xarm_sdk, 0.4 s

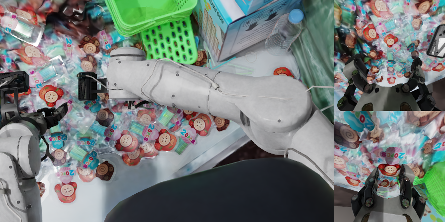R 481 22 78, 21 3 -98, 95 -25 19, 57. L 454 246 166, 55 -9 -83, -15 -99 0, 120. Camera 181 8 1123, 19 -5 -98, -27 -96 0
right.set_servo_cartesian([480.8, 21.6, 77.9, 168.7, -4.4, 75.9])
right.set_gripper_position(406)
left.set_servo_cartesian([453.6, 245.8, 165.7, -180.0, -33.7, -8.8])
left.set_gripper_position(850)

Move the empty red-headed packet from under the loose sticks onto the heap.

right.set_servo_cartesian([481.6, 24.7, 75.4, 168.8, -4.4, 75.9])
right.set_gripper_position(381)
